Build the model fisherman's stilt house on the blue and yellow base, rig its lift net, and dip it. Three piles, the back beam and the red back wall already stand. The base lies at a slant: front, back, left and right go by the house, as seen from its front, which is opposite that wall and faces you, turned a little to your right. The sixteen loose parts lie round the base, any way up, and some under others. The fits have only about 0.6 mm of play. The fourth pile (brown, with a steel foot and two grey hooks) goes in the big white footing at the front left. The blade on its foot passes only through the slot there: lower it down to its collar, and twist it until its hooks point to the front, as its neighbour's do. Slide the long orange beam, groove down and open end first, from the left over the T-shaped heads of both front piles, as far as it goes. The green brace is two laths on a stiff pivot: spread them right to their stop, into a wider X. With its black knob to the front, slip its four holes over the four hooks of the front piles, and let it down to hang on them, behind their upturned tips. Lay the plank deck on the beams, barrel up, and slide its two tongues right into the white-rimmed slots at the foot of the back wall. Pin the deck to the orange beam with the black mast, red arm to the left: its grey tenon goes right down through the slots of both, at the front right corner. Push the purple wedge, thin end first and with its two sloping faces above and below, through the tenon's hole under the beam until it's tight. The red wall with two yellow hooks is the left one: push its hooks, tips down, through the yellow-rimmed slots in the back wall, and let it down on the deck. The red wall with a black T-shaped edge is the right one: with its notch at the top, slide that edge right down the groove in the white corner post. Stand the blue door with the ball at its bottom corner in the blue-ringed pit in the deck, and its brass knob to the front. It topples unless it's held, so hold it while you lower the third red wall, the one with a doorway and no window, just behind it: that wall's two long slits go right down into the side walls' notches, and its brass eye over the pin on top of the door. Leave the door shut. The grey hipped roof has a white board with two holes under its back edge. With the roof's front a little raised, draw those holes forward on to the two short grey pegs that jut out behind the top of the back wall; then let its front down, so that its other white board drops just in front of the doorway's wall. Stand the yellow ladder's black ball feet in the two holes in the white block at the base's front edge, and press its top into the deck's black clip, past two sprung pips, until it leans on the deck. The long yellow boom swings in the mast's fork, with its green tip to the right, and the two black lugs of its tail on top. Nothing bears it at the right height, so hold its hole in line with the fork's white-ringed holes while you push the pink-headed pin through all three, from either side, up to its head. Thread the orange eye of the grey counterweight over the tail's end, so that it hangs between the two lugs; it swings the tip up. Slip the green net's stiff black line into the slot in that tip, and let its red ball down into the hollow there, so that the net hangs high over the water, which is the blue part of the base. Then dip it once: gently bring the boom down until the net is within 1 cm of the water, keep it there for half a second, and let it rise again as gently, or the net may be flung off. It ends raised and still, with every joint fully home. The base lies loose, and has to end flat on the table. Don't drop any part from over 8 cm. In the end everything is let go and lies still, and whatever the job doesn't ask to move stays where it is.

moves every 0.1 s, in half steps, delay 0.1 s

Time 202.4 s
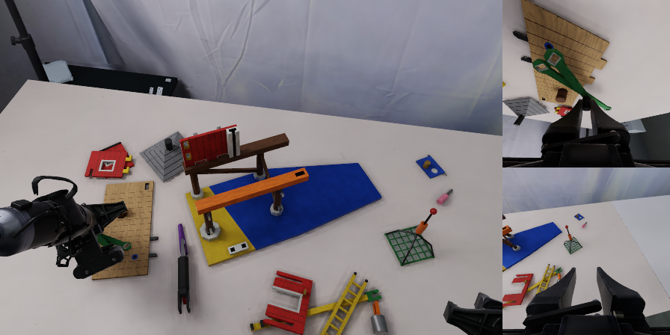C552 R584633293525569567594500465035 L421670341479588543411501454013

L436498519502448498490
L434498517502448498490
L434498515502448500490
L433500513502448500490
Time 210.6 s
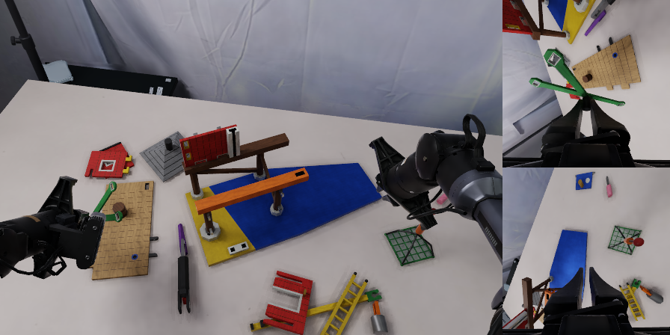C552 R563649349499593538545534418009 L426652336509576564472564429013

R468542530491518510500 L534484496506494477490
R463548533491520510500 L537482494508494472490
R456562538489524510500 L545478492507494468490
R466546526493516507500 L534484494506496477490
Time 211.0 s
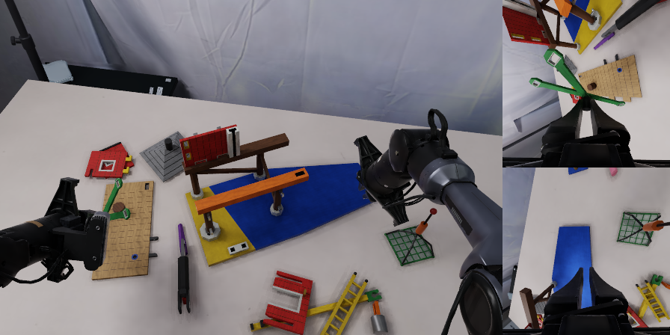C552 R556658355498595533533532411009 L433649335519571568484571431013

R467548524493518507500 L534484494506496475490
R464554526493518507500 L537482494505494471490
R461562531493522507500 L543478493505494469490
R463564524495520507500 L549472490504494463490
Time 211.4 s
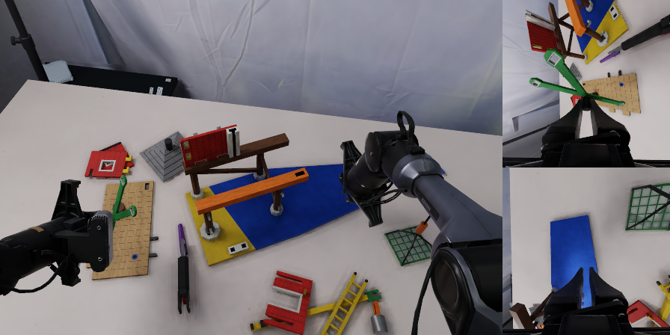C552 R550667358497596528522528406009 L439647333527566570496574433013

R471562519497516505500 L555468489503492455490
R484552513498510502500 L557468487500490451490
R491544510 L557466487500490449490
R497538509 L555466487496490450490
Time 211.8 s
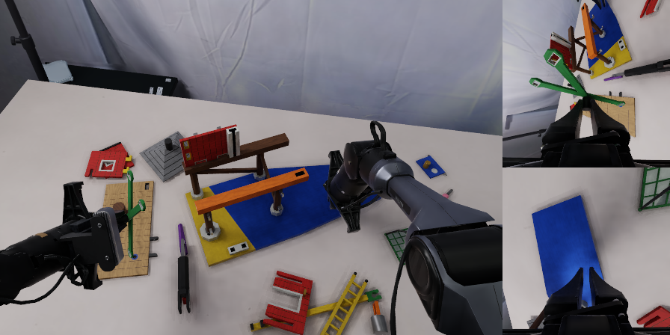C552 R545677360497597525514525404009 L448642331539557572515573434013

R499536506 L551466490494492450490
R500540500 L549466492492492451490
R500542498 L549462490490488455490
R500532498 L532472497493490469490
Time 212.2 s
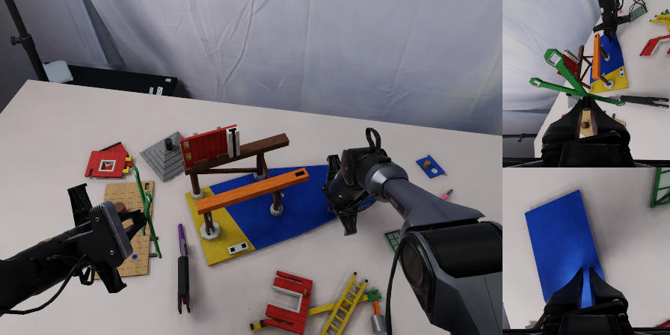C552 R545681361497596526513526404009 L457637328549549572536564432013

R500526498 L514480502497492482490
R501526494 L507486505499496492490
R501526492 L505488503501498494490
R501526492 L505488503
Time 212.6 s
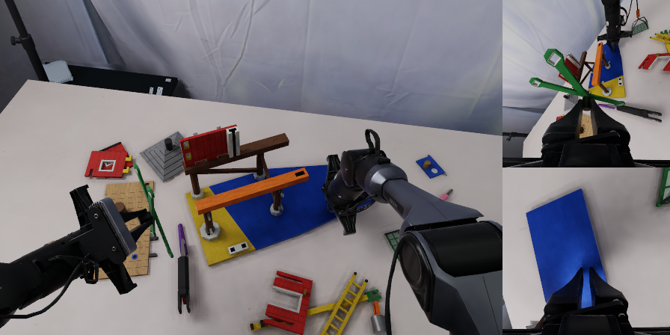C552 R545681362497596528513528405009 L459635328551546573544559432013

R501526492 L505488503
R503524491 L503490504
R502524489 L503492504
R502524489 L502496502
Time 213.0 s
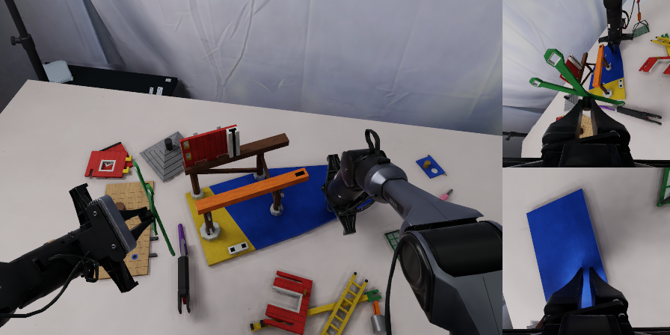C552 R545681362497596528513528405009 L460634328551545573546558432013

R502524489
R502524489
R502524489
R502524489
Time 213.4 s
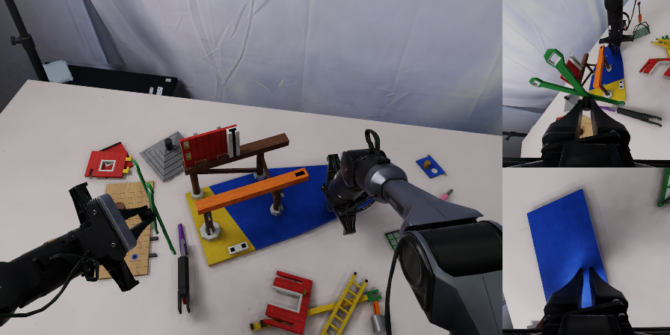C552 R545681362497596528513528405009 L460633328551545573546558433013

R502524489
R505496491 L513488508496496490490
R507468491 L529472515495492481490
R507464491 L543460525491488469490
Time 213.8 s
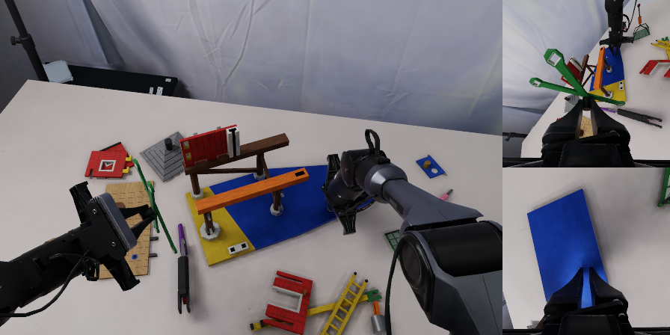C552 R545681362497596528513528405009 L461631328552543574548557433013

R503460493 L550456530486482462490
R500472500 L552460532483480458490
R497486507 L554464530483480460490
R495496509507500503500 L555470527481480461490
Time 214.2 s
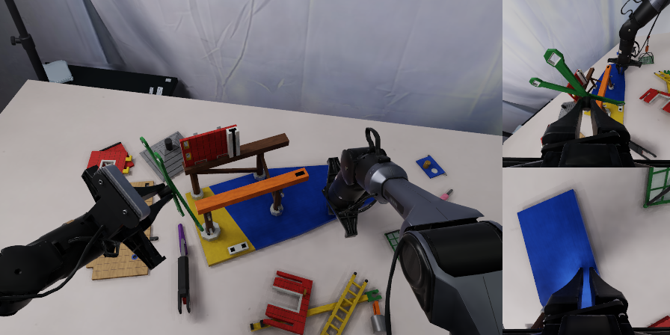C552 R546681359497597523513523404009 L470623333554537576564540435013

R493504509507500503500 L555474525481480461490
R495514507 L557482523479478461490
R494524503 L557488523477478461490
R496524499 L560498518475478462490
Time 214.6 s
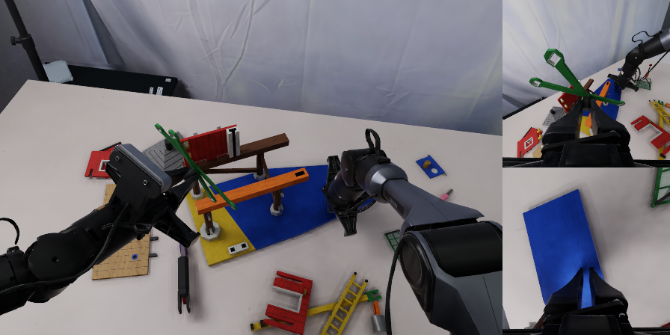C552 R545681361497596527513527405009 L480618337553532578577519439013

R497522494 L561504516476478463490
R498522490 L562514510474478464490
R498522490494500501500 L562522508474478466490
R498522488494500501500 L563534502472476466490
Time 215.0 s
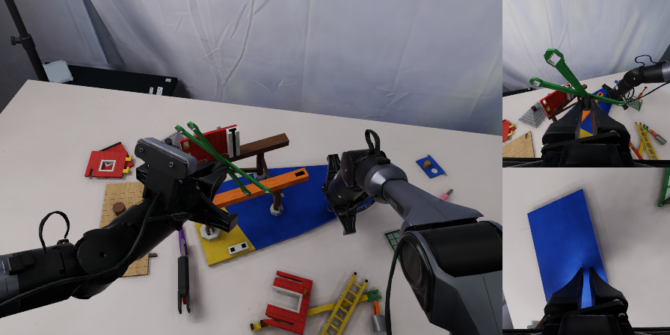C552 R545681362497596529513529405009 L490617339551531580585494448013

R498522488494500501500 L563542500472476468490
R498522490494500501500 L560552496472474468490
R498522488494500501500 L558558494473472470490
R498522488494500501500 L553568491475470472490
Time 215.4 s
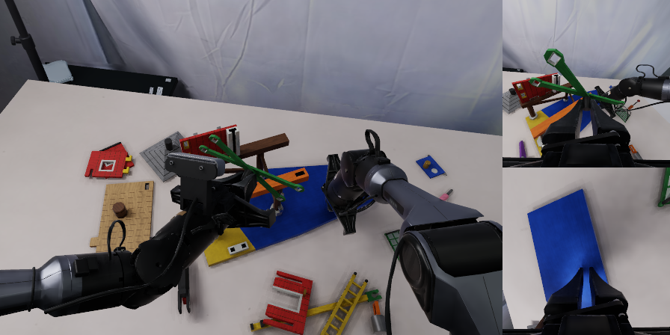C552 R545681362497596529513529405009 L501623339547534582588471462013

R498522488494500501500 L547574488475470472490
R498522488494500501500 L537582488477468473490
R498522488494500501500 L530586487480466475490
R498522490494500501500 L517562493485474484490
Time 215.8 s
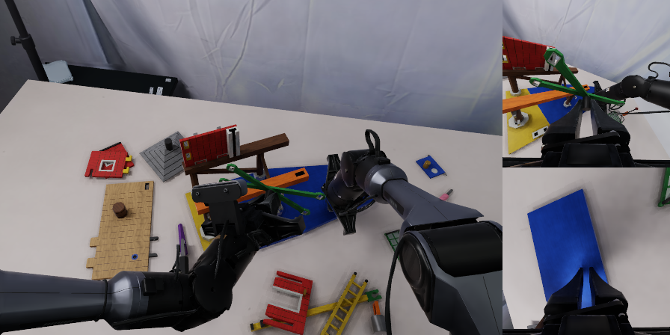C552 R545681362497596529513529405009 L509633337540537584587455479013

R498522490494500501500 L507564493487472484490
R498522488494500501500 L503572493489468484490
R498522488494500501500 L497586494490462479490
R498522490494500501500 L489594496490460479490
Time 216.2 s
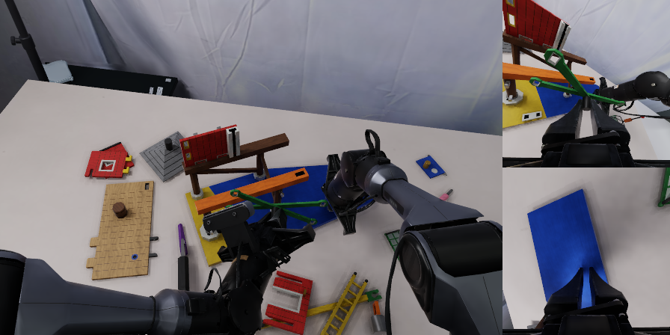C552 R545681362497596529513529405009 L512646335529540587582443499013

R498522490494500501500 L476592502495458481490
R498522488494500501500 L467586508499456482490
R498522488494500501500 L471558507500468488490
R498522488494500501500 L468542515503474491490
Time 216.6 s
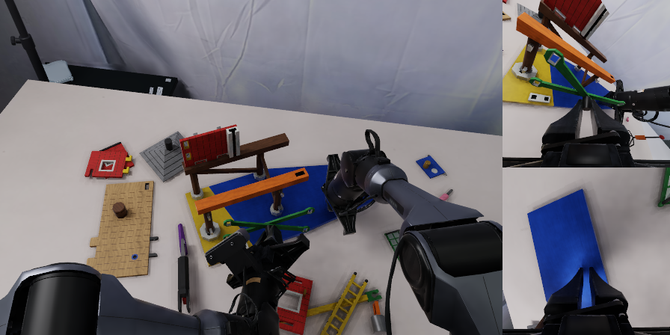C552 R545681362497596529513529405009 L510658335516540590573434517013

R498522490494500501500 L467534520505478495490
R498522490494500501500 L463534524505478495490
R498522488494500501500 L467530522504482497490
R498522488494500501500 L470520525502488502490
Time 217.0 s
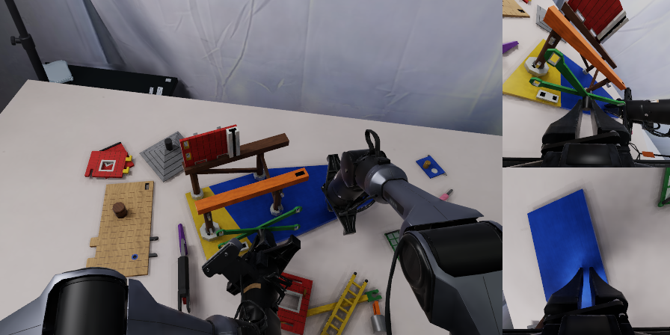C552 R545681362497596529513529405009 L506665336506538592566429524013

R498522488494500501500 L474512527501492504490
R498522490494500501500 L476508526501494506490
R498524488494500501500 L480508526501496506490
R498522488494500501500 L482510523501498506490
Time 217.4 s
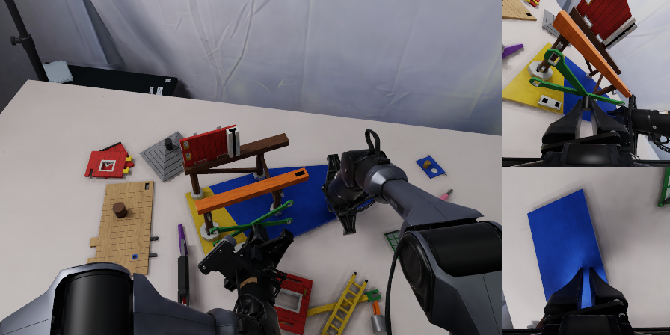C552 R545681362497596529513529405009 L503666339502537593564428527013

R498522490494500501500 L484510523501498508490
R498522488494500501500 L485512517501500508490
R498522488494500501500 L488512510499500506490
R498524488494500501500 L489510508499500506490
